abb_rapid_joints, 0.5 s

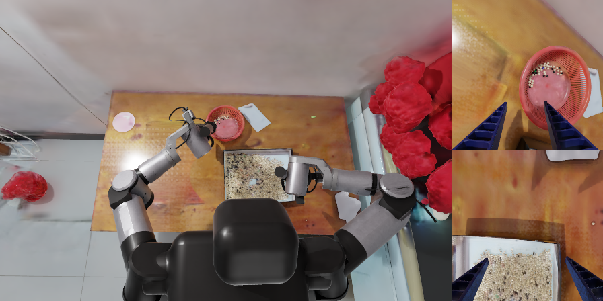R joints -66 -73 75 -131 -62 89 76, 279 -288 132, 10 -35 -93, -99 -5 -9, 102. L joints -60 36 -53 -82 40 67 0, 536 90 109, 51 -9 -85, 44 -82 35, 52. Camera 77 31 1231, 31 -2 -95, -3 -100 1
T_ROB_R: MoveAbsJ [-66.2,-73.2,74.7,-131.0,-61.6,89.3,76.3], vmax, fine, tool0;
T_ROB_R: g_MoveTo 102.3;
T_ROB_L: MoveAbsJ [-60.5,36.1,-52.7,-81.9,40.4,66.9,0.1], vmax, fine, tool0;
T_ROB_L: g_MoveTo 52.1;

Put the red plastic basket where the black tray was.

T_ROB_R: MoveAbsJ [-66.4,-73.2,75.2,-131.0,-61.6,89.2,76.5], vmax, fine, tool0;
T_ROB_R: g_MoveTo 103.1;
T_ROB_L: MoveAbsJ [-59.7,36.0,-52.6,-81.7,38.2,66.0,-2.2], vmax, fine, tool0;
T_ROB_L: g_MoveTo 52.4;
